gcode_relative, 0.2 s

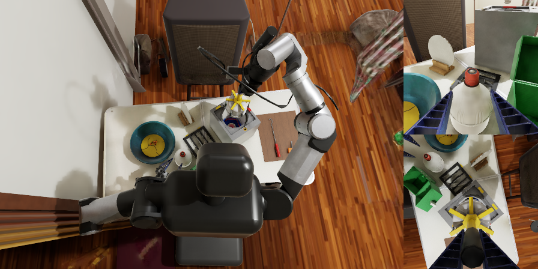R 438 -113 515, 2 34 -94, 100 -6 0, 22. L 203 173 171, 86 -48 -17, -49 -87 2, 55. Camera -45 28 1403, 31 1 -95, 2 -100 -1

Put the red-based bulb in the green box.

T1 G91 G1 X0.0 Y0.0 Z0.0 A0.0 B0.0 C0.0 S0.0
T2 G91 G1 X3.5 Y-2.8 Z-1.9 A1.3 B-0.9 C-0.6 S54.8
